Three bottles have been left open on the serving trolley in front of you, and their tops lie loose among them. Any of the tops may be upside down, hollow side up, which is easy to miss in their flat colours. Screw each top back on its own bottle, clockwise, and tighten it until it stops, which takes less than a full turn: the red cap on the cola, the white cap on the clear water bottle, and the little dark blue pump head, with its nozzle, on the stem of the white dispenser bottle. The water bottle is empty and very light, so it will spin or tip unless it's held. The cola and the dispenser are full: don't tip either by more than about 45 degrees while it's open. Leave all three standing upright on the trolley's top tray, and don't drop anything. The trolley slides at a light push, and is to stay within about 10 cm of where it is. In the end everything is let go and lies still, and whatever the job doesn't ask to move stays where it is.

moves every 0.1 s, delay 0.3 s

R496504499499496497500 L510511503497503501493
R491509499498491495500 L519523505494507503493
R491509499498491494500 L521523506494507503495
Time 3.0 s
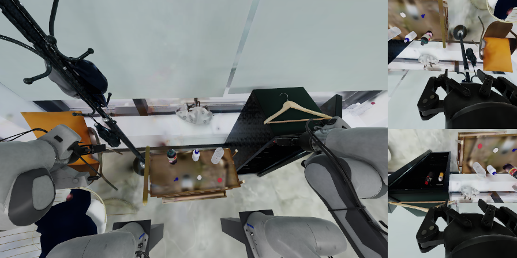C559 R615638318495588547400499492088e611593168 L410635303496587549401502489087e438594155

R490511499497489493500 L527528509493509503492
R490512499496487491500 L530529512493511503492
R489514499496485490500 L534533514492512503492
R492511499496488492500 L528526513494510502500
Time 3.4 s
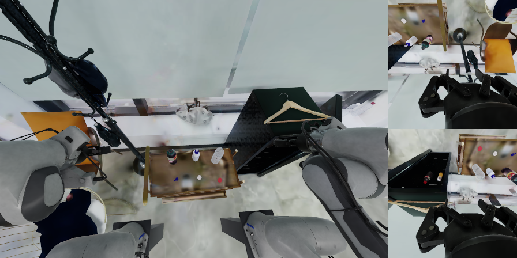C559 R612640318494589546401501486088e612593168 L414641303496589545400500493080e437592156

R491512499496488492500 L528527513494510502492
R491512499496487491500 L529529512494511502492
R489514498496485490500 L533533512493513502494
R492511499497488492500 L529526511495510502500
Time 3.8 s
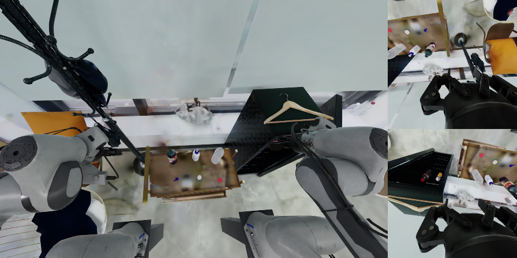C559 R609644317495590542404507474088e615592170 L421650305498593537400497502071e434587162

R491511499496487493500 L530528510495511501494
R491511499496486492500 L531530509494511501494
R490513499496484491500 L535534508493513501500
R492511499496487493500 L530527507495510500500
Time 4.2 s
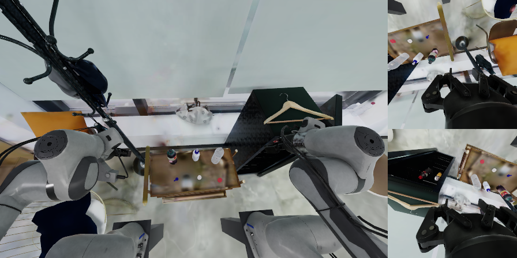C559 R605647317496592539408512462088e617590172 L428659307498595531401494512063e431581169

R491512499496487493500 L531529506495510500500
R491512499496486493500 L531531505495511500500
R490514498495484492500 L535535504494512500500
R492511499496487493500 L529529503495510500500
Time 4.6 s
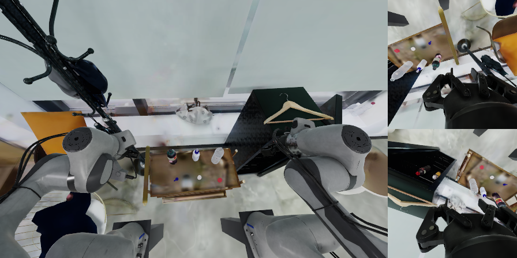C559 R602651316496593536415516450088e620589174 L436668308499597524403493523058e429576177

R491511499496487494500 L530531502495510500500
R491512499496486494500 L531532501495511500500
R490513499496484493500 L535535499495512500500
R492511499496487494500 L529529500496510499500
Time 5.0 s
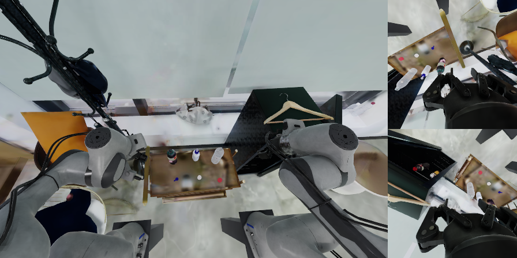C559 R598655316497595532423518439088e622586177 L443677308499598518406493532058e428572186

R492511499496487495500 L530531498496510499500
R491512500496486495500 L530533498496511499500
R490513500496484495500 L534536496495512499500
R492511501497487496500 L529530497496509499500
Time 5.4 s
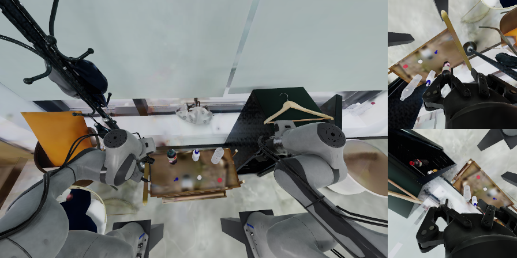C559 R595658315498596528432519429088e624584180 L450686307499599513409494542058e429568195

R492511501496486496500 L529532496497509499500
R491512502496485496500 L530533497497510499500
R489513502496483496500 L533536495497512499500
R492510503497487497500e510491519 L528529496497510499500
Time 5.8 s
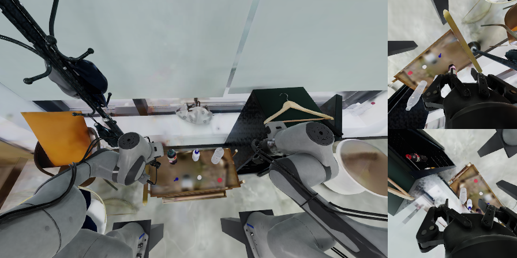C559 R591662314498597524443518420088e625582184 L457696306500600508414496550058e431566205

R491510504497486497500 L529531496498510499500
R491510505497485498500 L530533496498510499500
R489512505497483498500 L533536495498511499500
R492509506498487498500 L528529496498509499500
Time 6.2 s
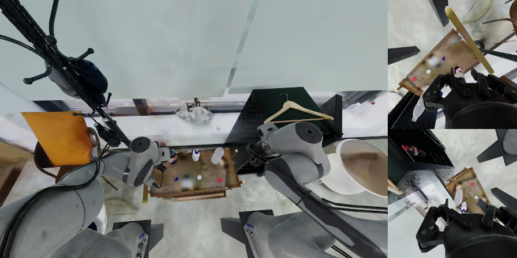C559 R588667312499598519455516412088e627579188 L464705303500600505419497559058e434565215

R491510506498486498500 L529531496498509499500
R490510505498485497500 L531533497499510499500
R489512505497483497500 L534537495499511499500
R491509506498486498500 L529530496499509499500
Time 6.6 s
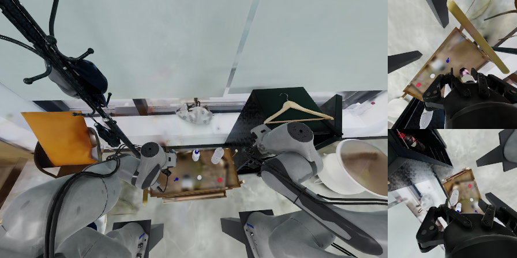C559 R585671311499599515467514407088e629577193 L470714301499600502425498566058e438566225

R491510506498486498500 L528534497499509500500
R491511506497485498500 L527536498499509500500
R489512506497483498500 L528541498499510500500
R491509507498486499500 L524533499499508500500
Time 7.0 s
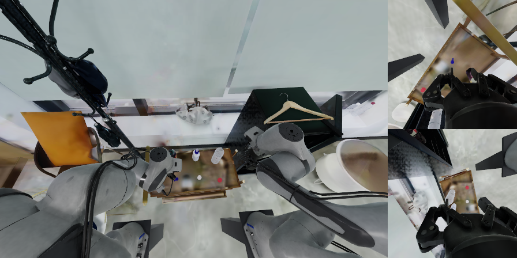C559 R582675310499599512481511402088e630575198 L477724298500600501431499572058e444568236

R491510507498486499500 L520538501500506499500
R490511506498485499500 L517541504500504499500
R490512506498484499500 L514544505
R491510506498487499500 L511539506
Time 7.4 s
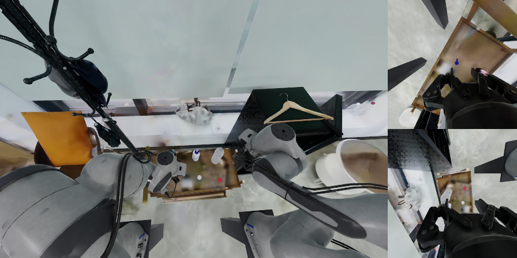C559 R579679309499600508495508400088e629573203 L482733296499600499438500579058e450573246

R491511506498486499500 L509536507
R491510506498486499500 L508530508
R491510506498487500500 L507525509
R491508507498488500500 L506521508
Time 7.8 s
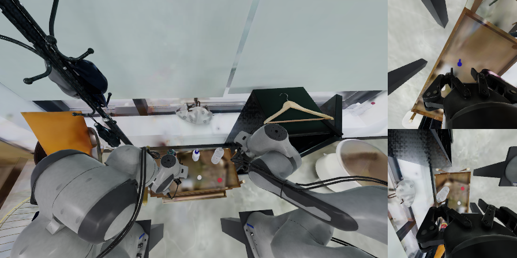C559 R576683308500600505508505400088e629571208 L485744296500600498441501581058e455580257

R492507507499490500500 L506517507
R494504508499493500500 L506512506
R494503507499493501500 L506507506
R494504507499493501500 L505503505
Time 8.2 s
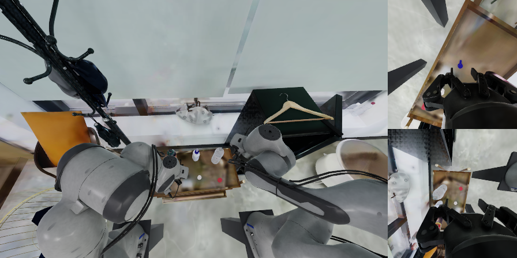C559 R574686307500600502520502402088e628570212 L485752297500600498441502581058e459585263

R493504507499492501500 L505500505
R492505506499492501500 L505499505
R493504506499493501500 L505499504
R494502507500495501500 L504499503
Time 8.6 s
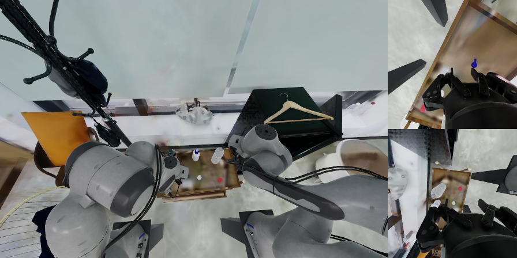C559 R572688307501600501527501404088e627569215 L485754297500600498441502581058e461587265

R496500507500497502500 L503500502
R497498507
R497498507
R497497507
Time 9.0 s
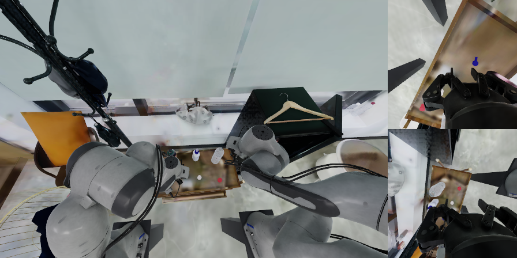C559 R571690307502600500532499405088e626568217 L486754298500600499440501580058e461587265

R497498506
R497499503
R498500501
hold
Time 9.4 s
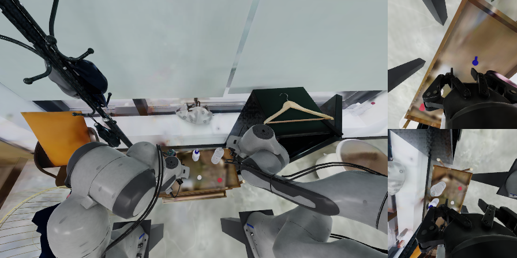C559 R571689308501600500533500406088e626568218 L486754298500600500440500580058e462588265

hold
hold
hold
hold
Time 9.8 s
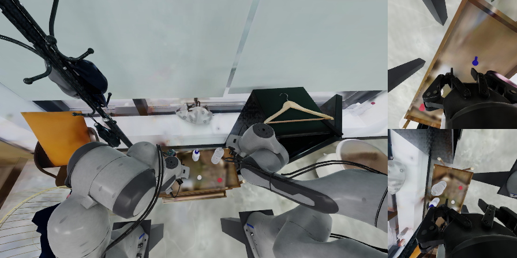C559 R570689309500600500533500406088e626568219 L486754298500600500440500580058e462588265

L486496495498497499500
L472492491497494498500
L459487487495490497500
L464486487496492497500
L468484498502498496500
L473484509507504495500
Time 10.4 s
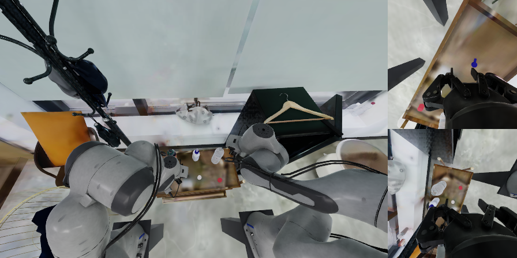C559 R570689309500600500533500406088e626568219 L483754298501600498437502578058e459588266

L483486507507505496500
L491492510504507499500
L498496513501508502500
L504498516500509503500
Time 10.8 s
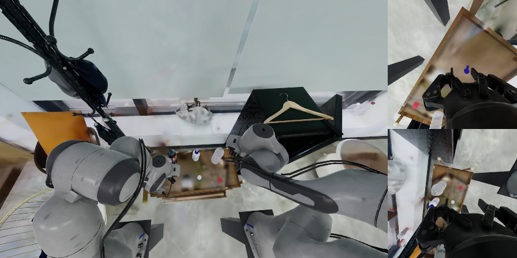C559 R570689309500600500533500406088e626568219 L474753299505600499433504574058e451586268

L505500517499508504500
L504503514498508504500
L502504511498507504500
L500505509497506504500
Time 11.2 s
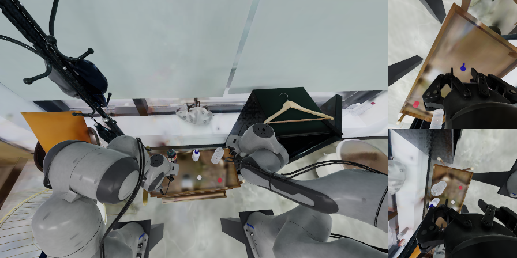C559 R570689309500600500533500406088e626568219 L474752303505600502437501578058e450586269

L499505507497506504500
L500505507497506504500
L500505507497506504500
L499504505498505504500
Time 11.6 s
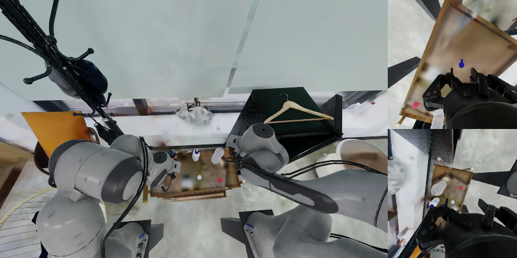C559 R570689309500600500533500406088e626568219 L476753307504600502440500580058e452587269

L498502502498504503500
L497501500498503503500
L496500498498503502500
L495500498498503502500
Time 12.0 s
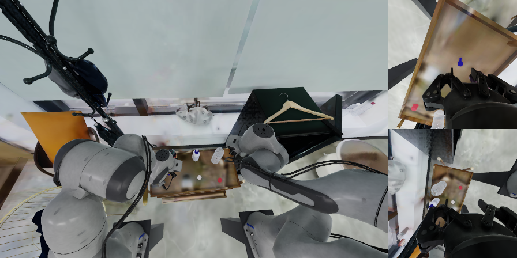C559 R570689309500600500533500406088e626568219 L477754309502600502443500582058e453588270

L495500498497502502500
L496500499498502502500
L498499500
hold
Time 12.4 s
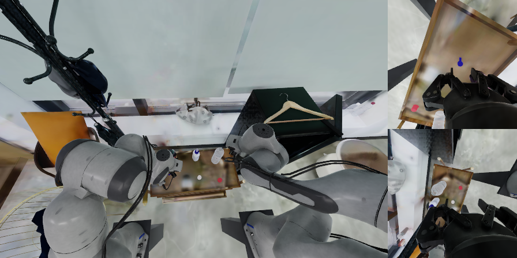C559 R570689309500600500533500406088e626568219 L476754309501600501444500583058e454589270

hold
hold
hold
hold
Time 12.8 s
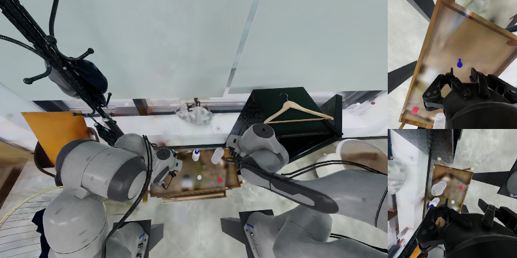C559 R570689309500600500533500406088e626568219 L476754309500600500445500584058e454589270

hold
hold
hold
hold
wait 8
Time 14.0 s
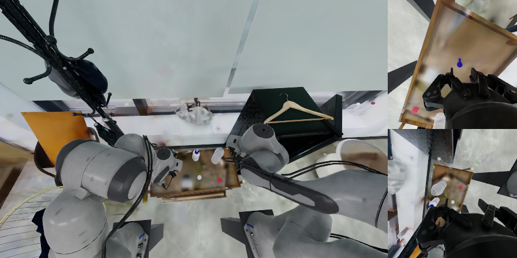C559 R570689308500600500533500406088e626568218 L476754309500600500445500584058e454589270

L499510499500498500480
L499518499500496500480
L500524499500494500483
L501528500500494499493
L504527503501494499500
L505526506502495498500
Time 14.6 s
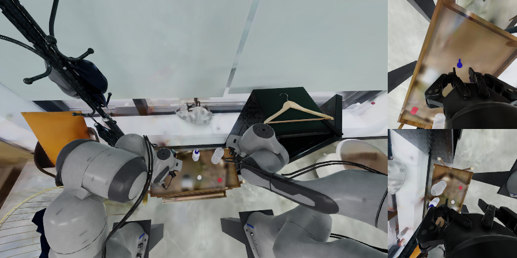C559 R570689308500600500533500406088e626568218 L475755309499600499444500583041e454589270

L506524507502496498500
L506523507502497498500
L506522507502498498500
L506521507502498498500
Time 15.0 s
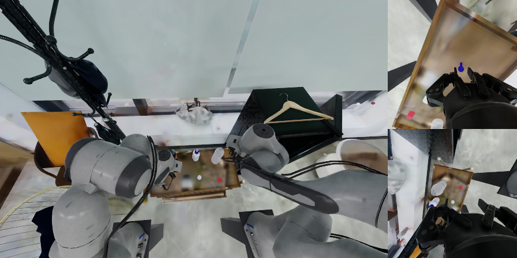C559 R570689308500600500533500406088e626568218 L474759307498600498441501581038e456592273

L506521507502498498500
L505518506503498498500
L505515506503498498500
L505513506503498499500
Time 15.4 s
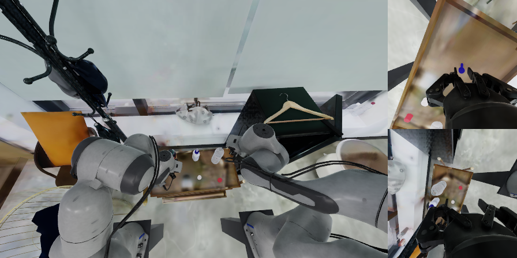C559 R571689308500600500533500406088e626568218 L474762307499600497441501581038e457595275

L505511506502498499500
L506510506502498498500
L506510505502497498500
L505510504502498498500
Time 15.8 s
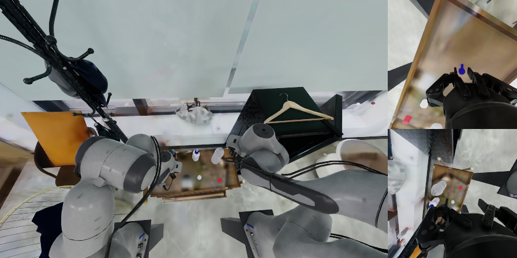C559 R571689308500600500533500406088e626568218 L474764308498600498441501581038e458597276

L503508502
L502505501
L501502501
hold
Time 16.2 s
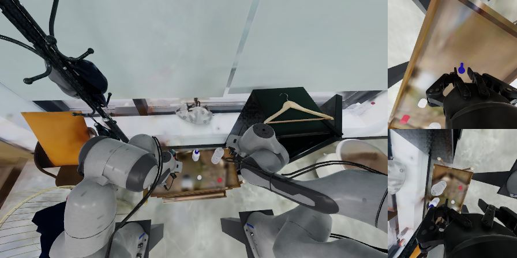C559 R571689308500600500533500406088e626568218 L475766309500600500440500580038e458598277

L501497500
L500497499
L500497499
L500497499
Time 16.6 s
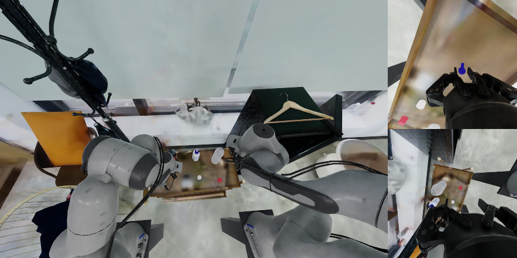C559 R571689308500600500533500406088e626568218 L476767309500600500439500580038e459600278

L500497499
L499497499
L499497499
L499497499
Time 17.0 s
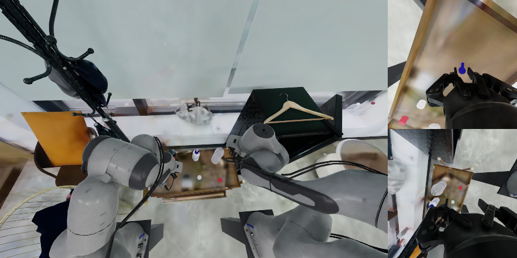C559 R571689308500600500533500406088e626568218 L476767309500600500440500580038e459600278

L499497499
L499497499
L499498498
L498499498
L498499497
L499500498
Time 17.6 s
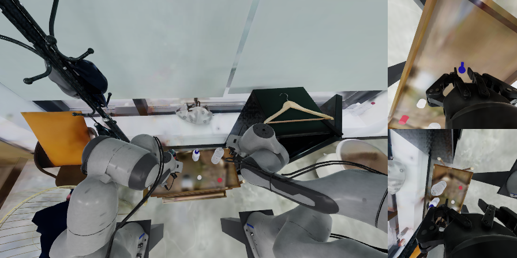C559 R571689308500600500533500406088e626568218 L476767310500600500440500580038e459600278

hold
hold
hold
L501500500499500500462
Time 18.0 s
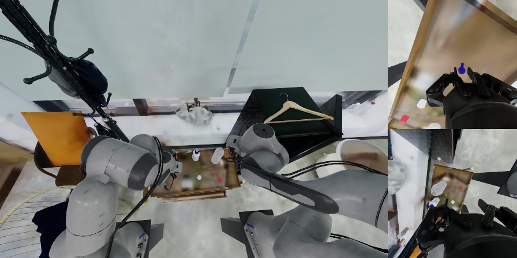C559 R571689308500600500533500406088e626568218 L475766309500600500440500580038e458599278

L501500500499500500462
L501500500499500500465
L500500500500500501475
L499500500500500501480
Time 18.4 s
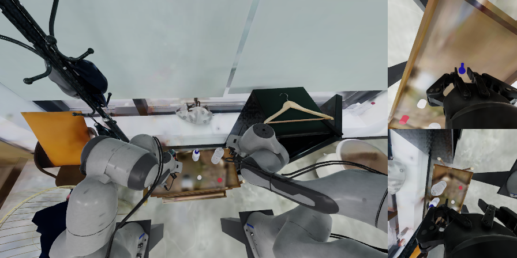C559 R571689308500600500533500406088e626568218 L476766309500600500440500580030e458599278

L499500500500500501480
L499500500500500501480
hold
hold
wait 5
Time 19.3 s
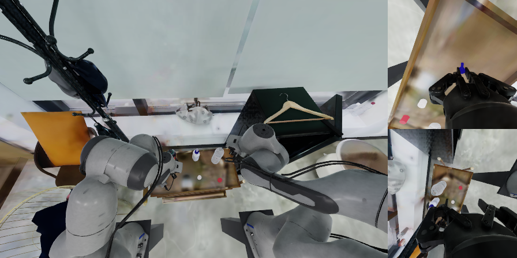C559 R571689308500600500533500406088e626568218 L476766309500600500440500580021e458599278

hold
hold
R494506502503498496500 L500486501
R487512504506495493500 L501471501
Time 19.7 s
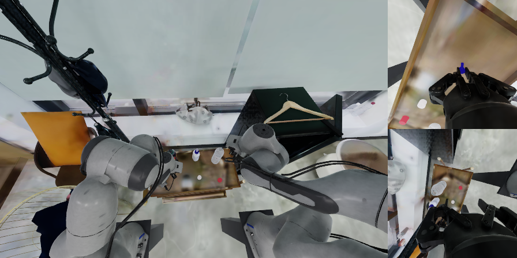C559 R571689308500600500533500406088e625568218 L475766309500600500440500580021e459599277

R486514505506495492500 L501467500
R482519508507494491500 L498458495499497499490
R480522511508493490500 L496453490499495498490
R477524513509492488500 L494449487499493497490
R481521511507493491500 L493459488499493497490
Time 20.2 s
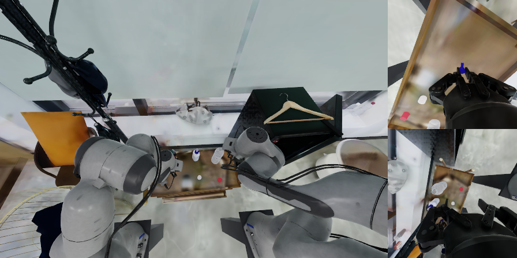C559 R568691308505600504537502407088e623567219 L476761310499600500439499580021e457594274

R476524513508492489500 L488460483499487497490
R472526517510490486500 L484462478498481496490
R475522516508492489500 L487472480498484496490
R469526514508489489500 L484469479498482495490
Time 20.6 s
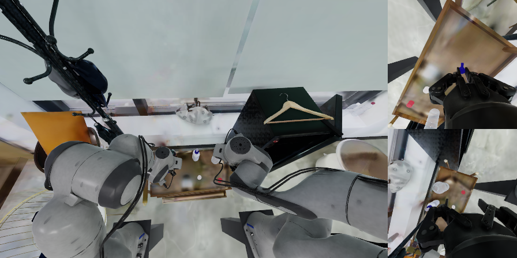C559 R563696308515598513544505410088e616566224 L474749309500600500435500576021e451585266

R466529514509487488500 L482467478498479495490
R464532513511483487500 L482462479498475495490
R461535509511481487500 L482459481498474496490
R463535505510480487500 L488457489498475497490
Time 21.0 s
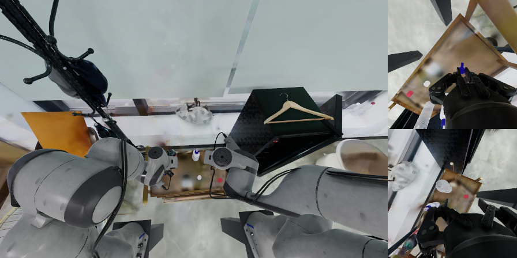C559 R558701310526593525554507416088e606565231 L471741303504600497422505562021e445577257

R464534502510479488500 L495456496498475498490
R466532501510479487500 L506457508498475498490
R466530500511479487500 L516459517498474499490
R473523501508486490500 L515470516499481499490
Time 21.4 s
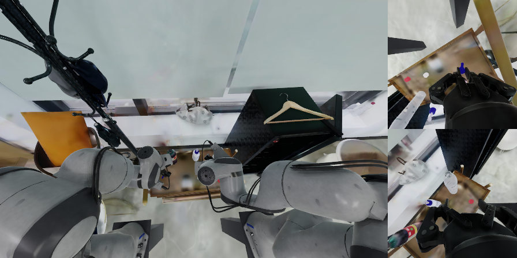C559 R550709311531585542570509429088e595567240 L468731298510599494408511537021e441571245

R474522502508488492500 L521475523499483499490
R475521503508489492500 L526479527498483499490
R475522504509488492500 L530479531498482499490
R474525502511488492500 L534480536498482500490
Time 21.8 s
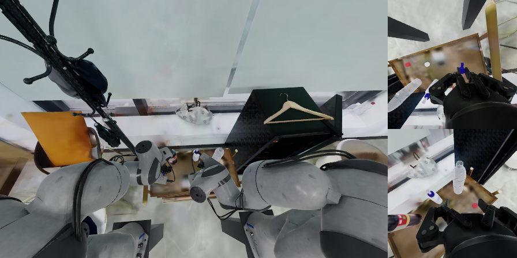C559 R543716310531577556583506445088e586570247 L471720300511599494402512515021e442567233

R472527501512488492500 L537481538498482500490
R472529501512489492500 L539484539497482500490
R477525501509492494500 L531491531497487499490
R476526502510492495500 L533494532497487499490
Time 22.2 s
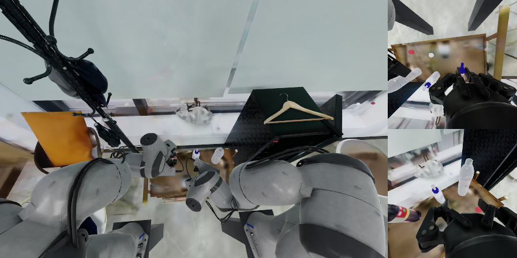C559 R538720310529568567590505456088e578574251 L478713307512599494401512497021e442567232

R474527504512492494500 L536495533497485500490
R473528504513491494500 L539494535498484501490
R470533503515491493500 L544494537498482501490
R469536503517490493500 L546495538499481502490
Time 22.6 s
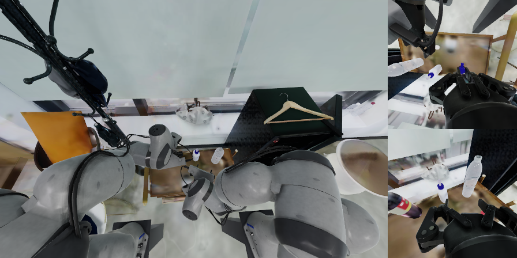C559 R532725310527559577593504465088e568580254 L486708314511599494402510481021e443568235

R471535504516491494500 L541497536499482501490
R472539509516492493500 L542499537499481502490
R473540516517492493500 L542501537500479503490
R478535518515494494500 L537503534500482503490
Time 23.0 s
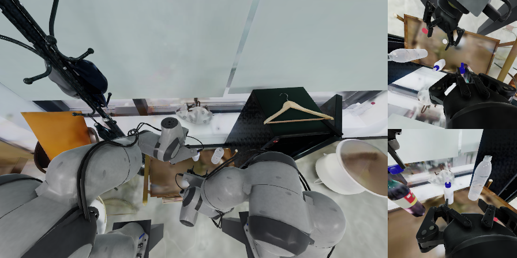C559 R525730311522545587596503474088e556589256 L497704321509600495407506463021e443570241

R486531523511496495500 L536505532500483503490
R494525525507498497500 L533506530500485502490
R498518527504498498500 L530506530501486502490
R500513525503499499500 L527507528501488502490
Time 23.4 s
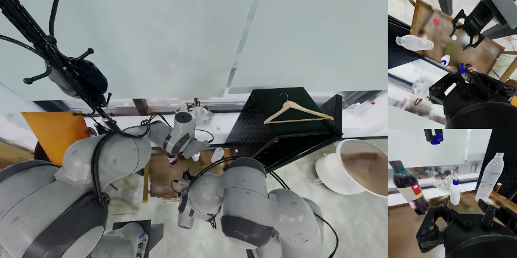C559 R519737313518531593598501481088e545602256 L507702328505600497416503446021e446573248

R500510518 L520507524501492501490
R499510511 L517507522501493500490
R499510506 L515507520501494500490
R499511503 L513507519501494500490
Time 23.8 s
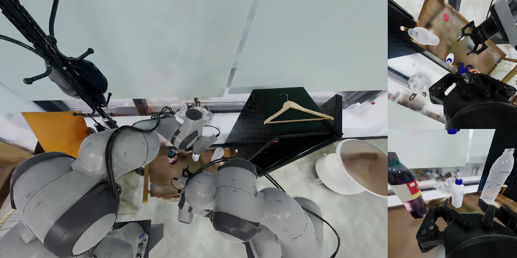C559 R518741320518526595598500482088e542608258 L514702332502600498424500435021e449576253

R499511503 L513507519501495500490
R499511503 L514507518501496500490
R499511503 L513507518501496501490
R500510503 L512507517500496500490
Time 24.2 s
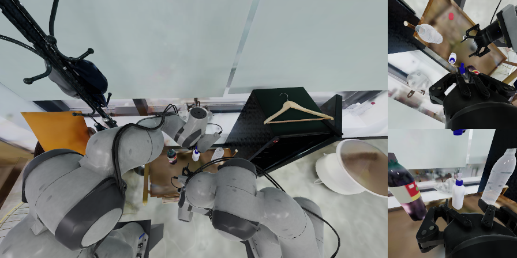C559 R518741321518526595598501481088e541609258 L517701335501600499429500430021e450577256

R500508502 L510508516500478500490
R499504500 L507508515500461499490
R498501499 L505508514501447499490
R498499498 L505508512500441499490
